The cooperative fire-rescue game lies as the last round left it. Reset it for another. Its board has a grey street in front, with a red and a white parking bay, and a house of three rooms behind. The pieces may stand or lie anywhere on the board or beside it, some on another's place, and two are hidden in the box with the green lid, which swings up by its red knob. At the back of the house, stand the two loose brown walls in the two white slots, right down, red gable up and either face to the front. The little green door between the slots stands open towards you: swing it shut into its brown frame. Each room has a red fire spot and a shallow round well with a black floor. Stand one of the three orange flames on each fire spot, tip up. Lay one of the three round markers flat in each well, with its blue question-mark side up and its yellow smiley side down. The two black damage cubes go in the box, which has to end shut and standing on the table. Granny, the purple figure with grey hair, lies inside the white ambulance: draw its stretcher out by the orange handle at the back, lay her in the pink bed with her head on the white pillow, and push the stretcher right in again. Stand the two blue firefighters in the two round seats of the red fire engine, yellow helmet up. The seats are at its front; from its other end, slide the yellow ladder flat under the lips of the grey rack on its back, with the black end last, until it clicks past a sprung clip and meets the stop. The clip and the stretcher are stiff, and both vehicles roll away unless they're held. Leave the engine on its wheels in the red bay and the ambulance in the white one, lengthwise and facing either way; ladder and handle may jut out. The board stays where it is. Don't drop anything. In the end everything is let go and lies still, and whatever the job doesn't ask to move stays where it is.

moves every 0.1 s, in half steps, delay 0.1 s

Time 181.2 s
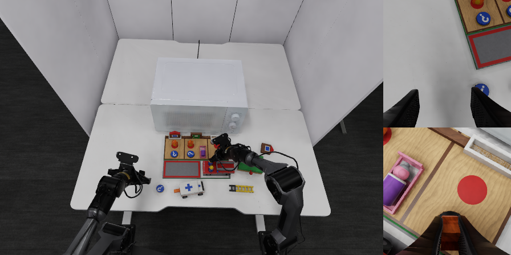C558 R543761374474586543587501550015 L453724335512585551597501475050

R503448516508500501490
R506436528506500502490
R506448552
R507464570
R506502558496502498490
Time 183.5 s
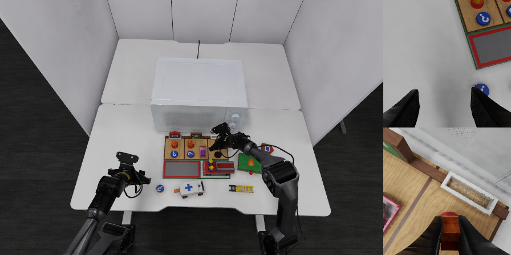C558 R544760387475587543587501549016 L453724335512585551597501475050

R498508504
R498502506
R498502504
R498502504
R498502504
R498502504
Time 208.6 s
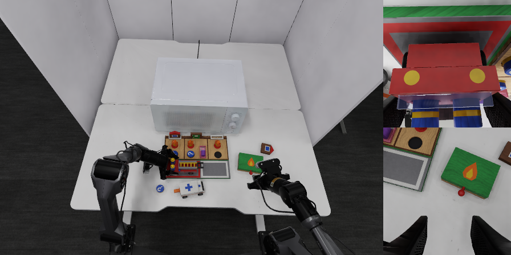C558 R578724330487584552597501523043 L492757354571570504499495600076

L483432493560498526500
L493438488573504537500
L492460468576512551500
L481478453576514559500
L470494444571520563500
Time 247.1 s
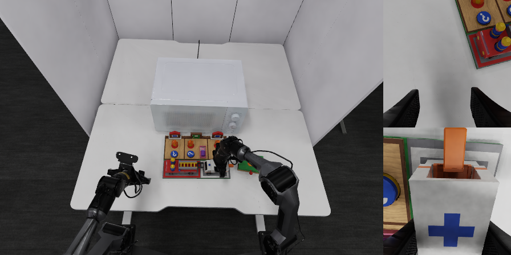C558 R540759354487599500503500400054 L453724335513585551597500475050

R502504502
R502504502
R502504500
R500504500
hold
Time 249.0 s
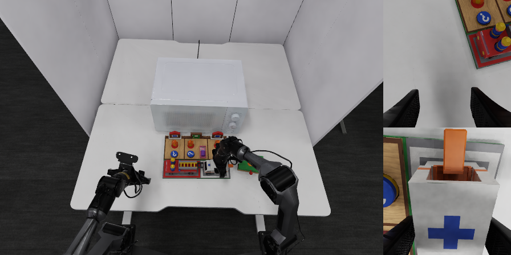C558 R540758355486599501504501400067 L453724335513585551597500475050

R518422493523474506500
R535426480526448500500
R550434470530428494500
R560450464531416486500
R563458461531412484500
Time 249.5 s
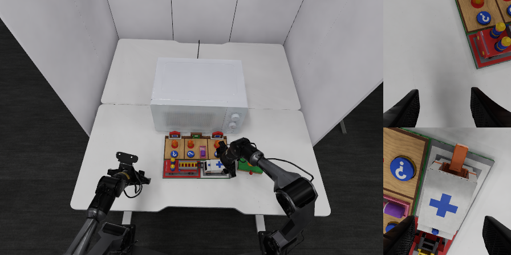C558 R547743350483598512538518409067 L453724335513585551597500475050

R561462462531412482500
R560464464531412480500
R558464466533412478500
R558464466534414476500
R558464466538414473500
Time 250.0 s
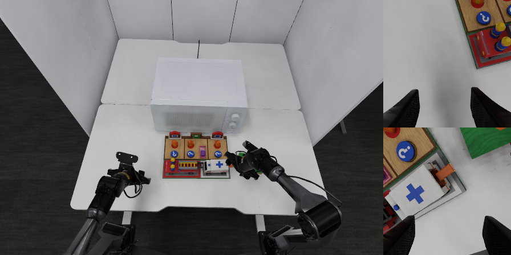C558 R559736341484596523585525454067 L453724335513585551597500475050

R560464464540416471500
R560462466540424471500
R560462466540432469500
R556462468538446473500
R552466470536456475500
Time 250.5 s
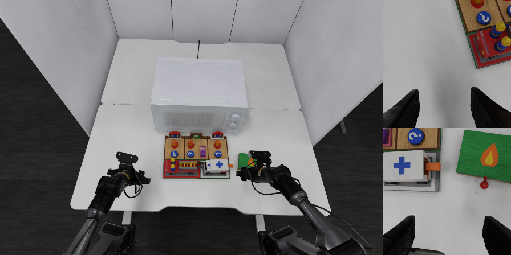C558 R572728333485590540599512509067 L453724335513585551597500475050

R543472479531472482500
R533476484525482486500
R518484493516490493500
R508492499508496495500
R502496504
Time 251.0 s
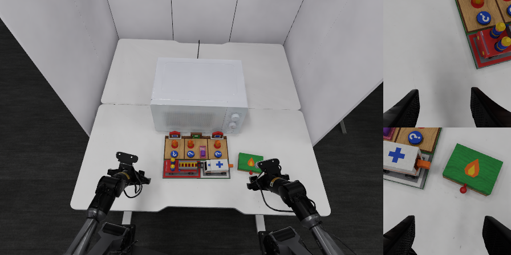C558 R578725329487585551597502523067 L453724335513585551597500475050

R500496504
R498496504
R498496504
R498496504
R498496502
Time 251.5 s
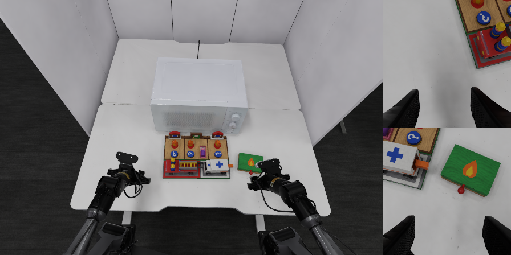C558 R578724329487585551597501523067 L453724335513585551597500475050

hold
hold
hold
hold
hold
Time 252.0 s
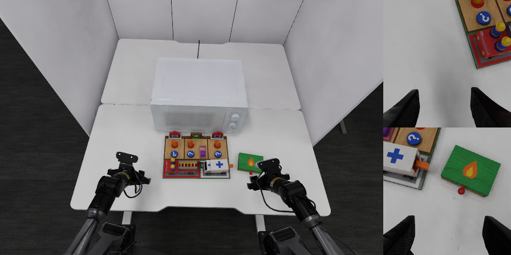C558 R578724329487585551597501523067 L453724335513585551597500475050

hold
hold
hold
hold
hold
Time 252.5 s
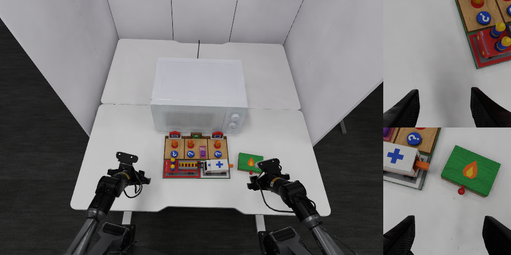C558 R578724329487585551597501523067 L453724335513585551597500475050

hold
hold
hold
hold
hold
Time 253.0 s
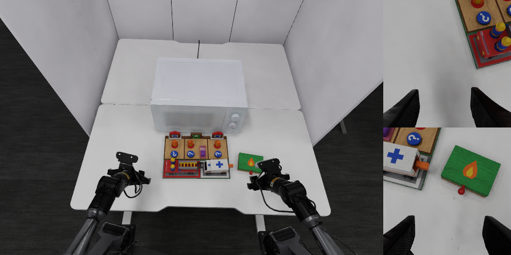C558 R578724329487585551597501523067 L453724335513585551597500475050

done
